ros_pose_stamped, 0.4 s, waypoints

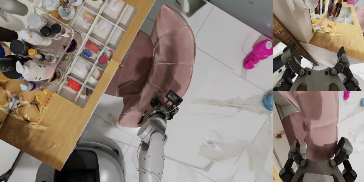R 545 -519 150, 44 -28 -85, -64 -77 -8, 121. L 258 246 221, 96 -15 -26, -15 -99 -1, 121. Camera 722 -395 1312, -11 1 -99, 0 -100 -1
right_pose: {position: {x: 0.5450, y: -0.5188, z: 0.1498}, orientation: {x: 0.900, y: -0.338, z: 0.268, w: 0.057}}
right_gripper: {position: 0.1206}
left_pose: {position: {x: 0.2583, y: 0.2458, z: 0.2210}, orientation: {x: 0.790, y: -0.063, z: 0.608, w: 0.043}}
left_gripper: {position: 0.1206}

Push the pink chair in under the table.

right_pose: {position: {x: 0.5571, y: -0.4857, z: 0.1493}, orientation: {x: 0.903, y: -0.332, z: 0.269, w: 0.044}}
